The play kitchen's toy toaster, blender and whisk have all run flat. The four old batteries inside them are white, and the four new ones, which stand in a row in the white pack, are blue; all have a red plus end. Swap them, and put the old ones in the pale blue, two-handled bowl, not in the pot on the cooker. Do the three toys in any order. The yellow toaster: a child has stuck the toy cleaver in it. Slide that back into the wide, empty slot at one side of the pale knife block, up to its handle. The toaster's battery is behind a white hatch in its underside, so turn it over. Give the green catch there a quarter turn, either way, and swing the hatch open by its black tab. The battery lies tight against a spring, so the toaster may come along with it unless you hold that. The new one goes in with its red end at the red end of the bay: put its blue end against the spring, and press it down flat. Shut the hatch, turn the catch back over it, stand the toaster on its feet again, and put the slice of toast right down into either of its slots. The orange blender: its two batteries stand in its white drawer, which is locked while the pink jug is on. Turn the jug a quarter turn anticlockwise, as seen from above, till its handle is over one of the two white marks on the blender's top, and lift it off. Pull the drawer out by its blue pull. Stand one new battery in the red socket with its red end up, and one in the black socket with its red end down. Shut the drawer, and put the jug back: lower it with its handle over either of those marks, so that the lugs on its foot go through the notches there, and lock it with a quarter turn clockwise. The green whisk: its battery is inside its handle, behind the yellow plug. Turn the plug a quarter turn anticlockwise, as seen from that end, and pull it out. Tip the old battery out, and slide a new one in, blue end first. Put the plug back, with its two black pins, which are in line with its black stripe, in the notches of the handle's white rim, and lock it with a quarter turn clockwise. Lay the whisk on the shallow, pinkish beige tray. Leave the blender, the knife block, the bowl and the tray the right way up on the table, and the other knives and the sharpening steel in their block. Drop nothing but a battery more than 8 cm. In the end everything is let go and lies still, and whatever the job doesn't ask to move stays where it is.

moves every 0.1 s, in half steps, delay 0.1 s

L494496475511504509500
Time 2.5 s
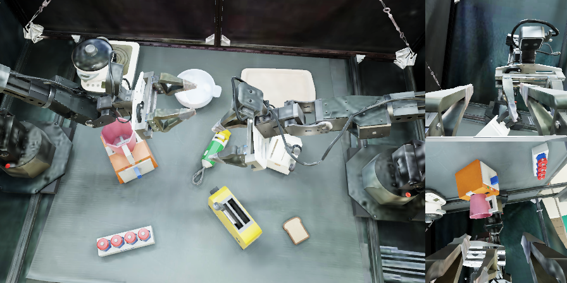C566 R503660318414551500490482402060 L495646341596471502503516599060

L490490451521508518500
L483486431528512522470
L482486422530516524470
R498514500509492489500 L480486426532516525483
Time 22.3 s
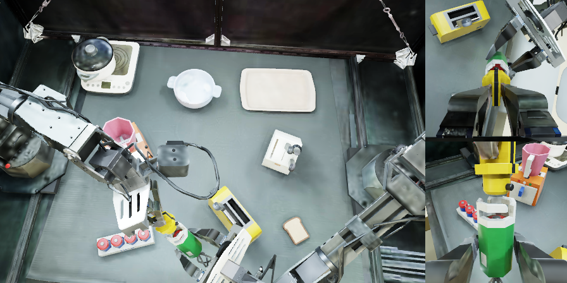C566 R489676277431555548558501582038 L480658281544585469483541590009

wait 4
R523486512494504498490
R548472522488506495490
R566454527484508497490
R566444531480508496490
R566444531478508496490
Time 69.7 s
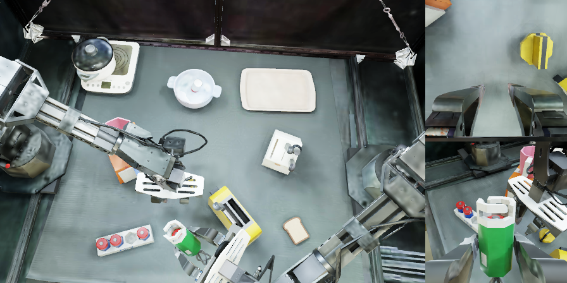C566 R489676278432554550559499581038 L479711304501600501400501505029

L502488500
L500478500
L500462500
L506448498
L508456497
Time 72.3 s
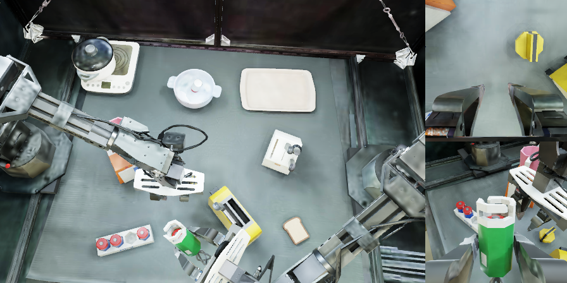C566 R489676278432554550559499581038 L480705304502600501400502505029

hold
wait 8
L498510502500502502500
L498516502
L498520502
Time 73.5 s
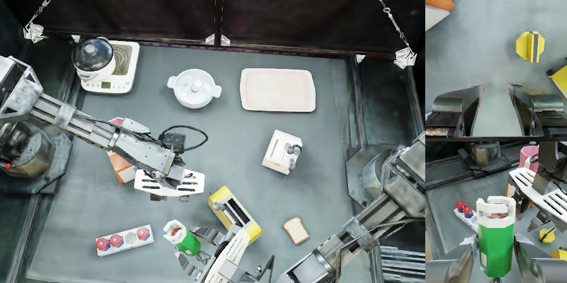C566 R489676278432554550559499581038 L480706304501600501400501506029

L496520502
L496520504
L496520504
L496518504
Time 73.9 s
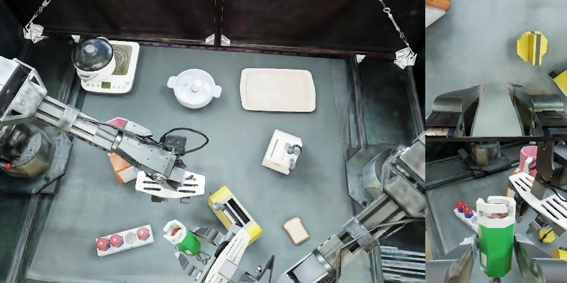C566 R489676278432554550559499581038 L480709304502600501400501506029

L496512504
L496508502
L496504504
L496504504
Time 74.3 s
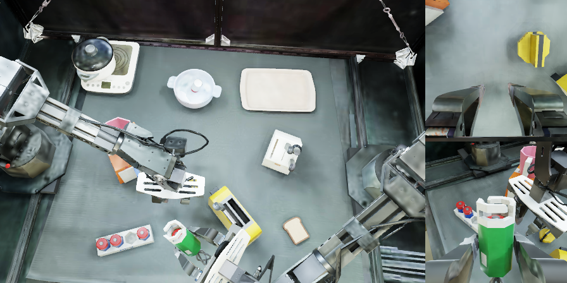C566 R489676278432554550559499581038 L480711304501600501400501506029

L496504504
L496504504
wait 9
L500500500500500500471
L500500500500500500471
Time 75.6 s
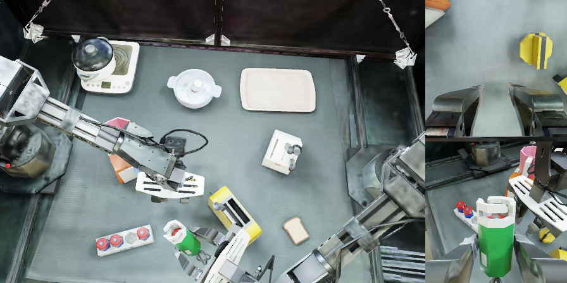C566 R489676278432554550559499581038 L479711304501600501400501506023

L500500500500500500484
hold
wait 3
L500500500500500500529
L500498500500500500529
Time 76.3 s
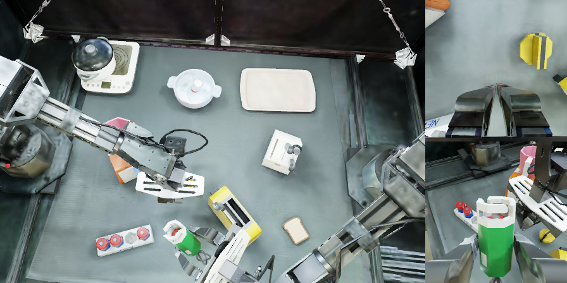C566 R489676278432554550559499581038 L479711304501600501400501506008

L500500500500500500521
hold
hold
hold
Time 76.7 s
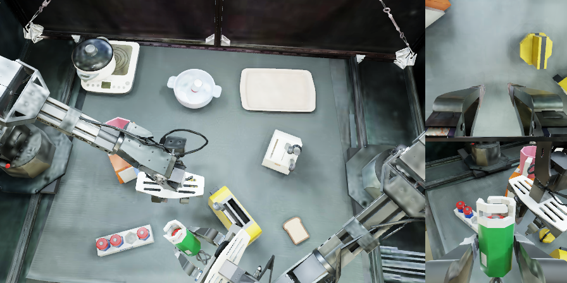C566 R489676278432554550559499581038 L479711304501600501400501506029

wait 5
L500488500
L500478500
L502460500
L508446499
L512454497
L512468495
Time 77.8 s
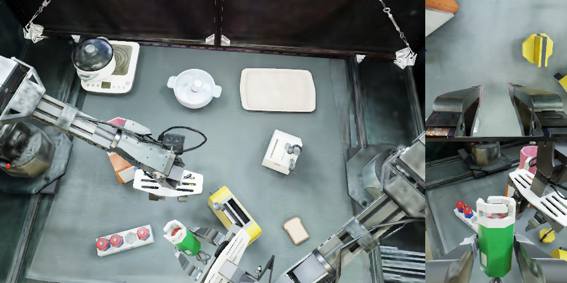C566 R489676278432554550559499581038 L478707305499600501400499506029

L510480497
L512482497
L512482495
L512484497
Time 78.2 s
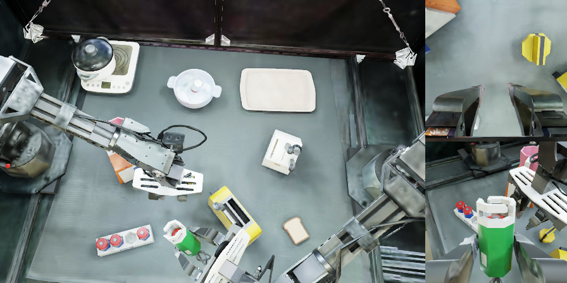C566 R489676278432554550559499581038 L478706305499600501400499506029

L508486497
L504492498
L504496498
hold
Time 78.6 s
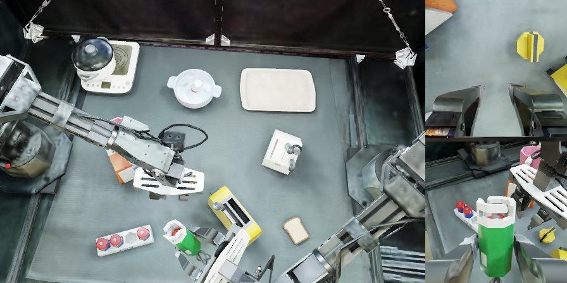C566 R489676278432554550559499581038 L479704304501600501400501506029

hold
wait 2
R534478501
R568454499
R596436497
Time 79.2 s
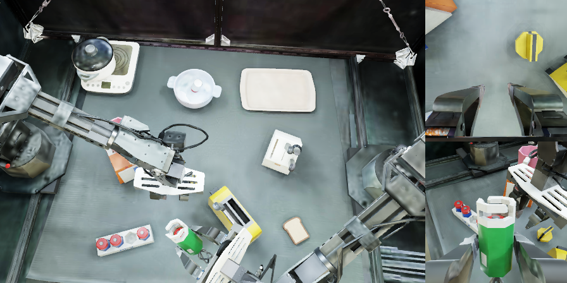C566 R491675279433554551559498580038 L479704304501600501400501506029

R607430494
R572456497
R534480501
R512498503
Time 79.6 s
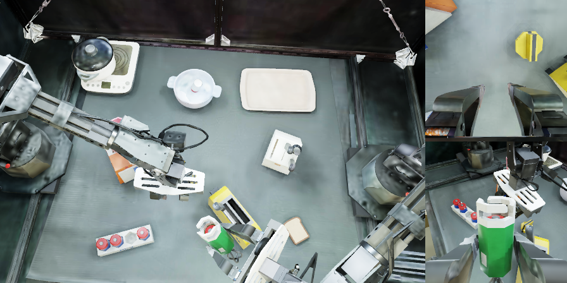C566 R505665278432554550558499581038 L480704304501600501400501506029

R506500504
R504500504
R504498504
hold
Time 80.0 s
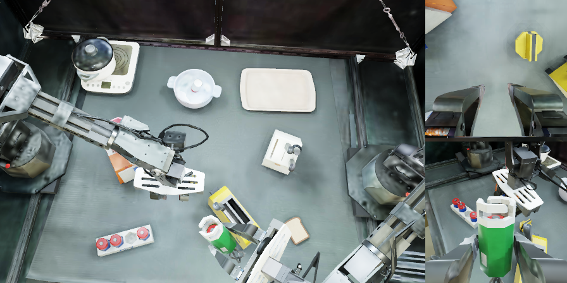C566 R506665278432554550559499581038 L480704304501600501400501506029

hold
hold
hold
L519486517500498500500
L539472537500494500500
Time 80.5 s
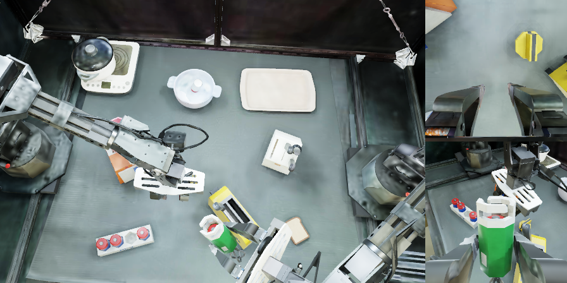C566 R506665278432554550559499581038 L480703304501600501400501506029

L541474545500490502500
L544484550500488502500
L543490543500490502500
L541494541500492502500
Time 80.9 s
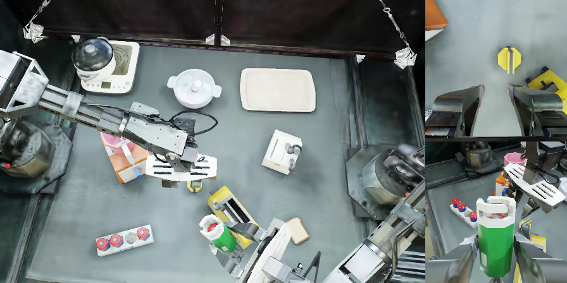C566 R506665278432554550559499581038 L488698312502600500400502500029

L530498532500494502500
L515514519
L503524508
L500528502
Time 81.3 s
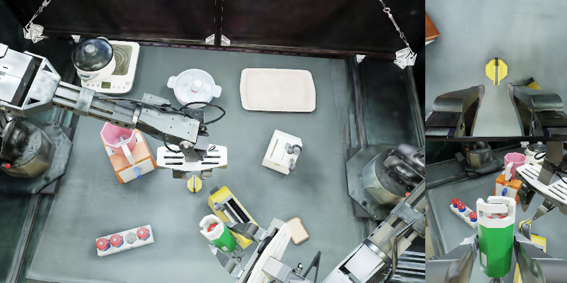C566 R506665278432554550559499581038 L492699315502600500400502497029

L496528504
L492530503
L490532505
L490530505
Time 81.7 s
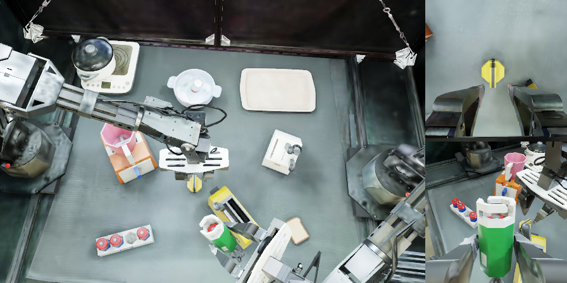C566 R506665278432554550559499581038 L493701315503600500400503497029

L490530505
L490524505
L490518505
L490514505
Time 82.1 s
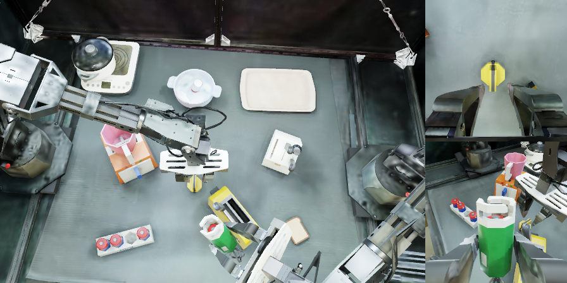C566 R506665278432554550559499581038 L493704315503600500400503497029

L490514505
L494510504
L496506502
hold
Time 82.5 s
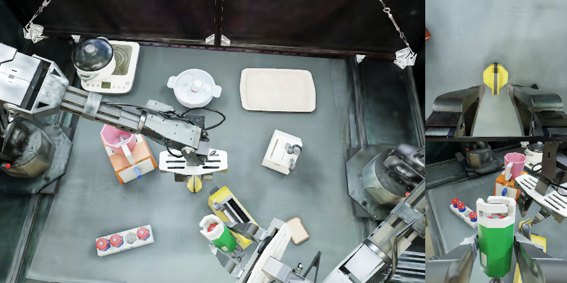C566 R506665278432554550559499581038 L492705316501600500400501497029

hold
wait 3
L500508502
L500514502
L498518500
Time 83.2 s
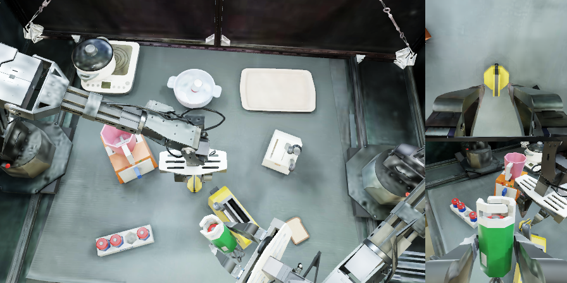C566 R506665278432554550559499581038 L492706316501600500400501497029

L500518500502498498500
L500518500
L500518498
L498514498
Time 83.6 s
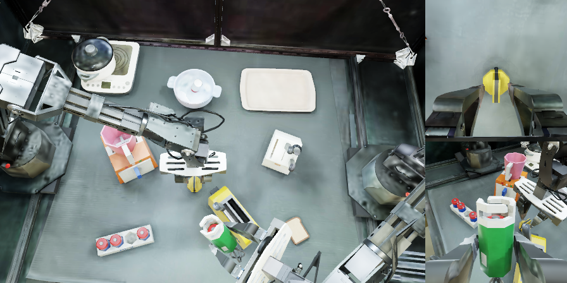C566 R506665278432554550559499581038 L492709316502600501400502497029

L500508498
L498504498
hold
hold
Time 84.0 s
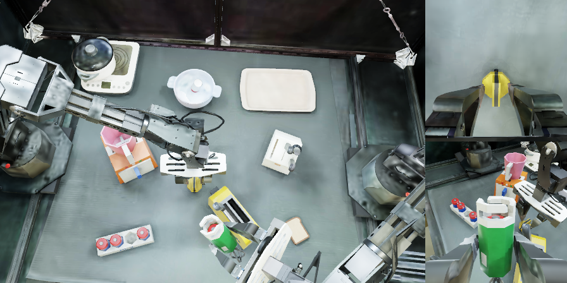C566 R506665278432554550559499581038 L492711316502600501400502497029

hold
hold
hold
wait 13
L500500500500500500471
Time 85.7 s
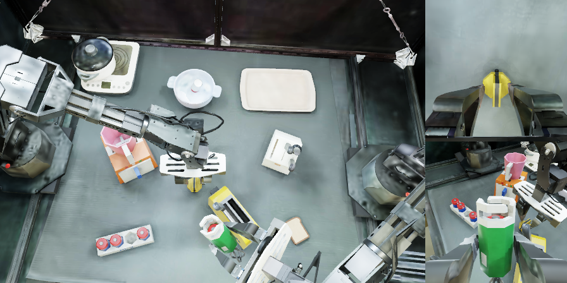C566 R506665278432554550559499581038 L492711316502600501400502496029

L500502500500500500471
L500500500500500500485
L502500500500500500492
L500500500500500500492
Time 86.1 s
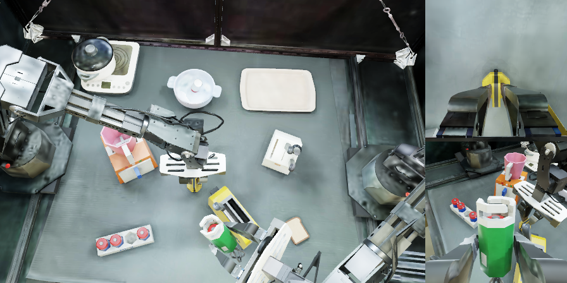C566 R506665278432554550559499581038 L492711316502600501400502496009

L500500500500500500492
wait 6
L508456497498506494492
L515412493499512488492
L515390485499526484492
L512390479499538482492
L506406474501542484492
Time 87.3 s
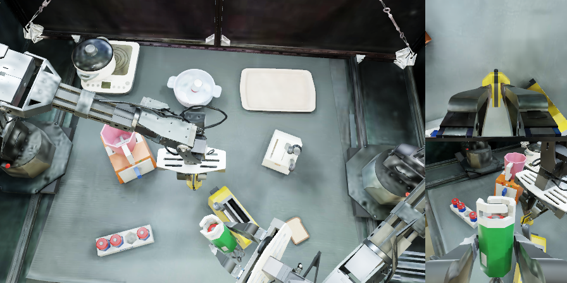C566 R506665278432554550559499581038 L492700315506600501400506506009

L504412470501542484492
L507410466499542484492
L511406465499542482492
L513400461500542480492
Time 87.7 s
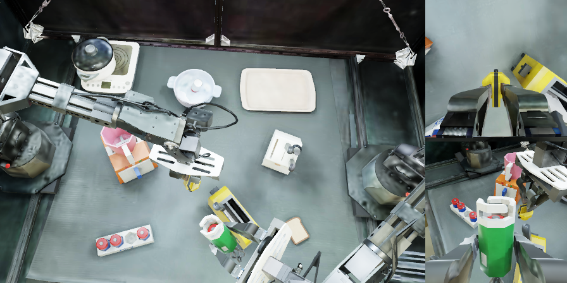C566 R506665278432554550559499581038 L492685309513599499407513535009

L513396459498542478492
L513392457498542476492
L511394459498542474492
L509394459498542474492
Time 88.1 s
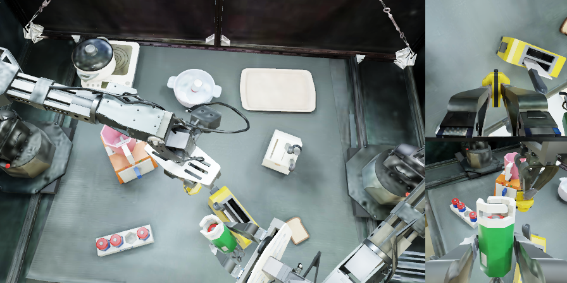C566 R506665278432554550559499581038 L492670303523597494421522558009

L505394458498542474492
L503398460500542476492
L501396458498542474492
L501400460498540474492
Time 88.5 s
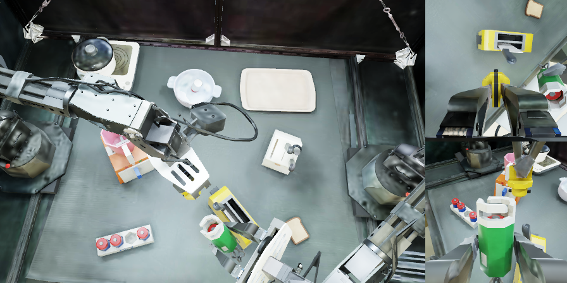C566 R506665278432554550559499581038 L492655296532594487442531576009

L501402460498540474492
L501410460500540472492
L501418460500542474492
L507434460500542474492
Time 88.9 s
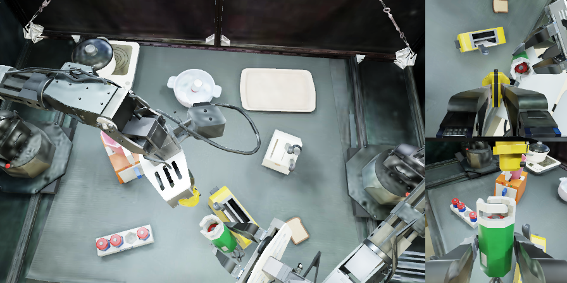C566 R506665278432554550559499581038 L492644290539590480464536586009

L513452465502542474492
L518480473501526482492
L520496479499512488492
L521508484498504494492
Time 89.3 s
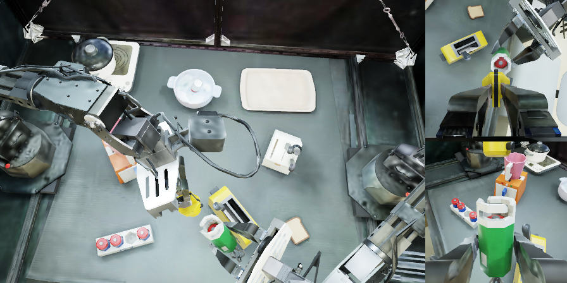C566 R506665278432554550559499581038 L493639285543586473486537592009

L519514487
L515518489
L513516491
L513516491
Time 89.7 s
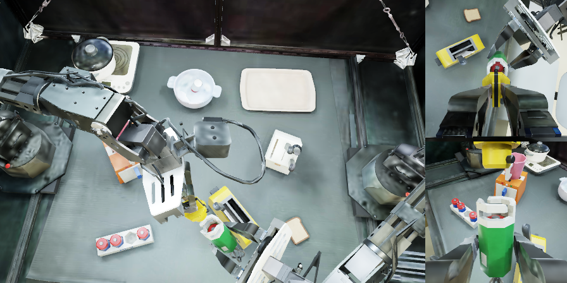C566 R506665278432554550559499581038 L496641284545585472487537592010

L513516491
L511518491
L509512493
L506506496
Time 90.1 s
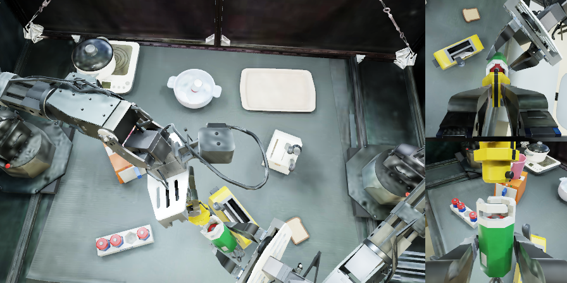C566 R506665278432554550559499581038 L497644283545585472487537592010

L504502496
L504502496
L504502496
L504502496
L504502498
hold
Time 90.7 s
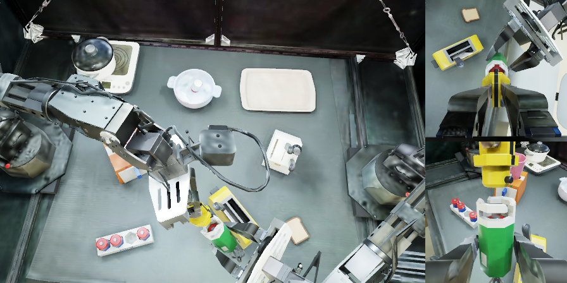C566 R506665278432554550559499581038 L497644282545585472487537592010

hold
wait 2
L504504500498502498492
L506508498
L506512496
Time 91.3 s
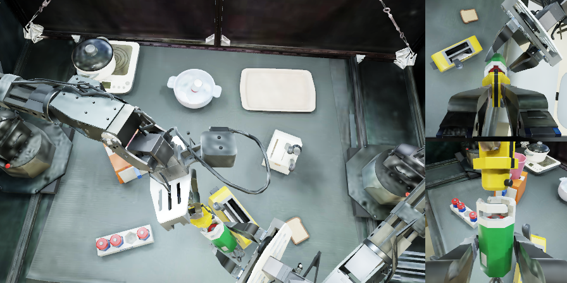C566 R506665278432554550559499581038 L498644282545584471489538592010

L504512496500502502492
L504510500
L502504502
hold
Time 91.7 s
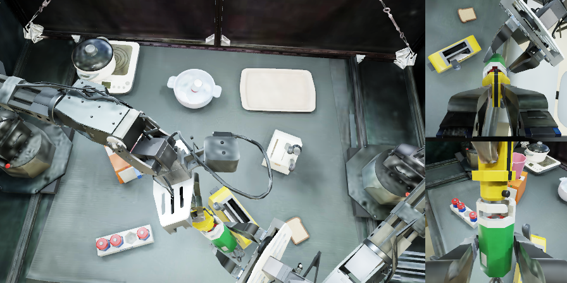C566 R506665278432554550559499581038 L498646281544585470490538592010

hold
L502498504
L502498504
L502498504
L502498504
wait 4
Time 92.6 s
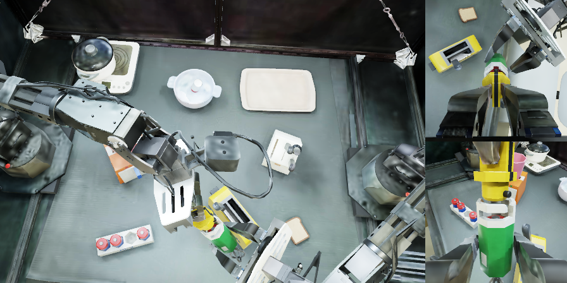C566 R506665278432554550559499581038 L499646281544585470490538592010

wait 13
L502502498
L504506496
L504512494
L506518494
L507520492
L505526490
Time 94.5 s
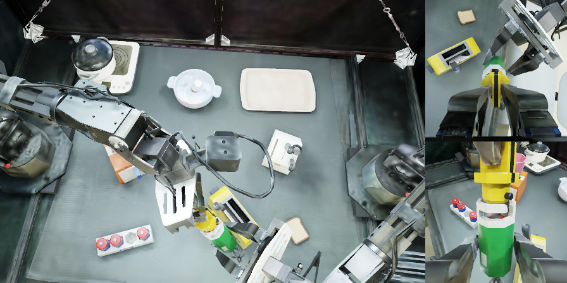C566 R507665278432554550559499581038 L500646281545584470490538592010

L505526492
L505528490
R496498504 L507532490
R496498506 L505532490
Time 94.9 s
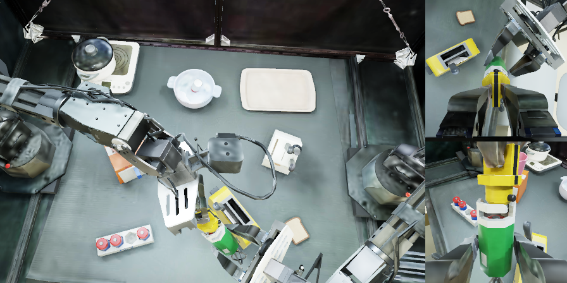C566 R507665277432555549558499581038 L501647280546583469490539592010

R495496508 L502530494
R493496508 L500528496
R493496508 L500530496
R493496508 L498530496
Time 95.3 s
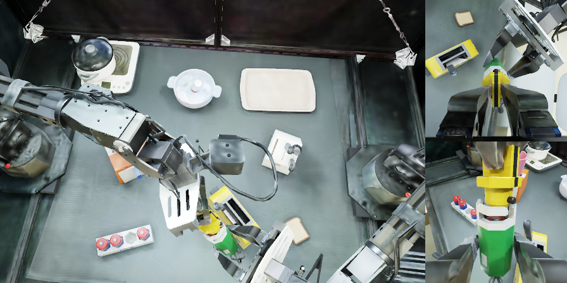C566 R507665277432555549558499581038 L501647280546583469491539591010

R493496508 L498530496504500504492
R493496508 L498530496504500504492
R496496506 L498528498504500504492
R496496506 L498528498504500506492
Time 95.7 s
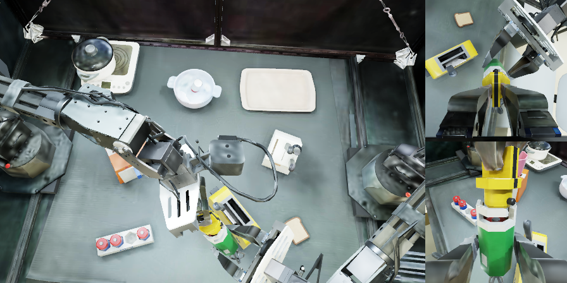C566 R507665277432555549558499581038 L501647280547583469491539591010

R496496506 L498528498504500506492
R496496506 L498534498504500506492
R496498506 L500538496504500506492
R498500504 L500540496504498506492
R502504498 L498536494504498506492
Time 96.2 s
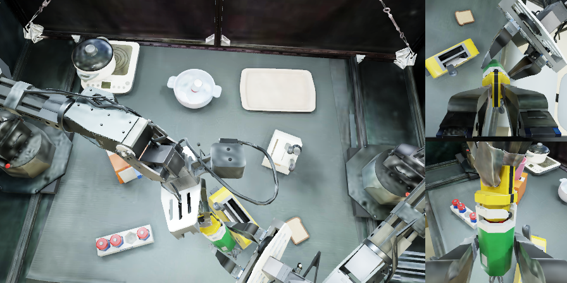C566 R506665278432554550559499581038 L502649280546584470490539592010

R502502498 L498540494503500508492
L498544494503500508492
L498540494503500508492
L496538496503500508492
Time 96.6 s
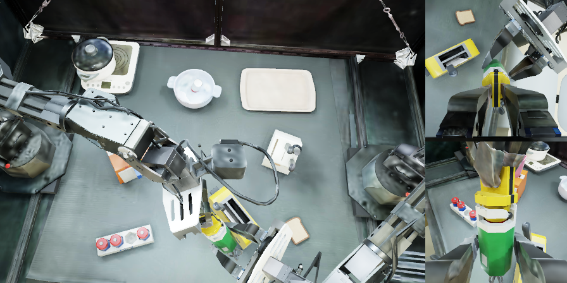C566 R507665278433555550559500581038 L502650280546584470490539592010

L496534496504500506492
L496534496504500506492
L496536496503500508492
L496536496503500508492
L496536496503500508492
L496536496503500508492
L496536496525538494492
L496536496544578481492
L496534496556602474492
L494536496558606472491
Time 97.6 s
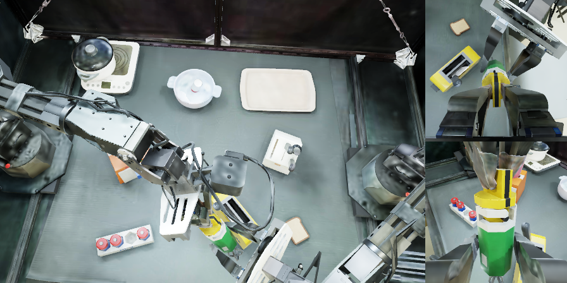C566 R507665278433555550559499581038 L502650279546584470522522595010

L496532496558606472492
R500498496 L496534498558604472492
L494538500558604474492
L496538502558604472492
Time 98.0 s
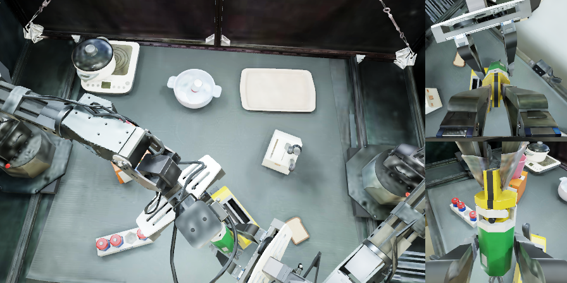C566 R507665278432554550559499581038 L502650278545584469578480559009

L496538502537564485492
L498538502518524499492
L498536504508504505492
L498536504506500506492
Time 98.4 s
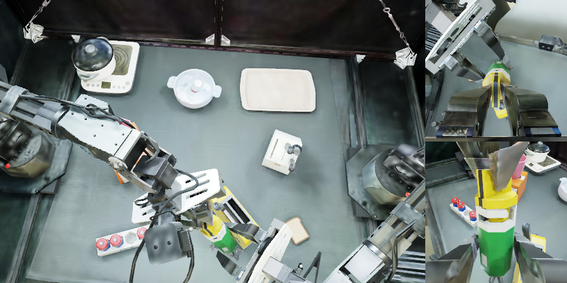C566 R507665278432554550558498581038 L502650278545584469589461523009

L498538504505500508492
L498536504506500506492
L498538504505500508492
L498538504505500508492
L500518502505500508520
L500498500505500508520
L500498500504500506515
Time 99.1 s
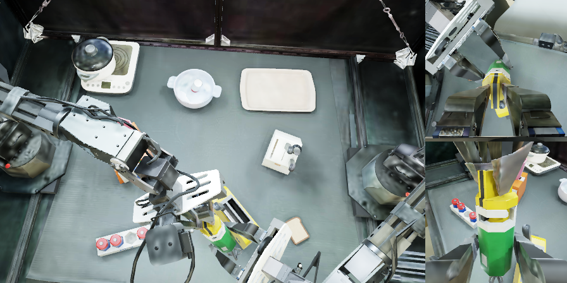C566 R506665278432553550559499581038 L502650278544585471590461522020

R504504496 L498502496
R515534489498502496490 L491482507500498502500
R525562484498502494490 L487460519500496500500
R527572484503502492490 L484452523
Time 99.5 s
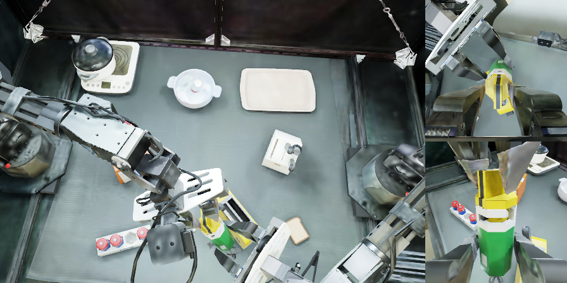C566 R506665279432553551560501580038 L502648279542586472590463521028

R537566493495512490490 L478458526500492502500
R546556505483524491490 L470472528502490506500
R548532526476534494490 L462496529505490512500
R545508540474536496490 L459512535507490515500
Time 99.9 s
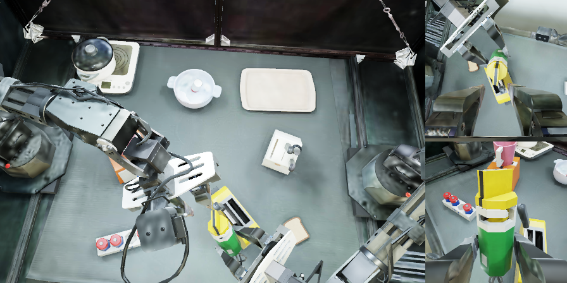C566 R512674279440560553570507571038 L498642284542587475590464524028

R546494552472536498490 L457522533509490517508
R548490560472538498490 L457526533509492517508
R549496570472538496490 L460528529509492515505
R547500574474540496490 L462528529509492515500
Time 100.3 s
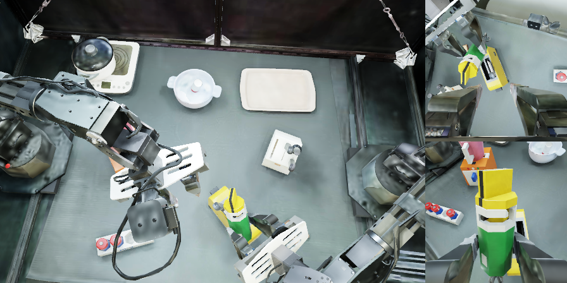C566 R518671287450567554582518554038 L492644289537591480591468525036

R540504579476538496490 L462528527507492515500
R536510583478538496490 L462528527507494515500
R528512560484528495490 L472524522505494510500
R528516558484526495490 L472524520505494510500
